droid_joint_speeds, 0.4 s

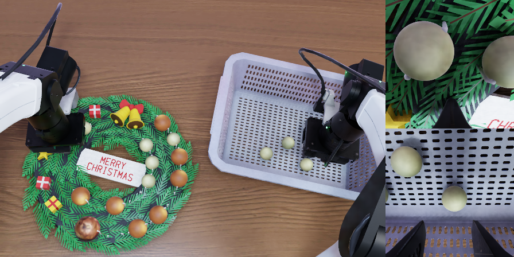R joints -21 100 66 -56 0 -7, 286 -352 77, 1 1 -100, -23 -97 -1, 37. L joints -16 111 67 -48 6 -16, 310 150 29, -5 -10 -99, 3 -99 10, 0. Camera 4 -7 833, 40 -11 -91, -3 -99 11

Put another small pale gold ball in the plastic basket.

[0.73, -0.31, 0.29, -0.59, -0.01, 0.87, 0.56, -0.01, 0.00, 0.00, 0.00, 0.00, -0.01, 1.00]
